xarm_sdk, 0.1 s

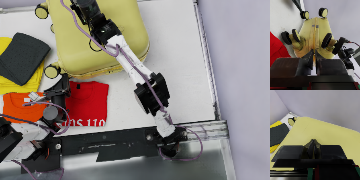R 551 14 253, 82 47 -32, 50 -87 1, 0. L 309 140 122, 99 10 -6, 6 -5 100, 9. Camera 66 -159 885, 20 -2 -98, -10 -100 0
right.set_servo_cartesian([550.9, 13.6, 252.7, 178.8, -71.3, 31.3])
right.set_gripper_position(0)
left.set_servo_cartesian([308.6, 139.8, 122.1, 93.2, -3.4, 95.5])
left.set_gripper_position(82)

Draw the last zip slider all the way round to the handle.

right.set_servo_cartesian([543.3, 11.8, 223.9, 179.6, -66.1, 31.0])
left.set_servo_cartesian([300.1, 120.8, 119.9, 92.6, -1.6, 99.5])
left.set_gripper_position(75)
